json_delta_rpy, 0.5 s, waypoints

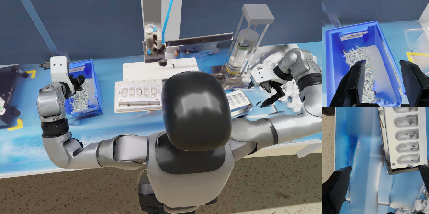R 214 -287 154, -6 30 -95, 99 16 -1, 81. L 300 334 196, 85 -9 -52, -10 -100 2, 40. Camera -185 74 740, 54 -3 -84, -6 -100 0

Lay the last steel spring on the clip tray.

{"right": {"position": {"x": 0.1, "y": -0.1, "z": -0.2}, "grip": 1.00}, "left": {"position": {"x": 34.6, "y": 36.1, "z": -47.0}, "rotation": {"roll": 1.2, "pitch": 9.0, "yaw": 21.5}}}
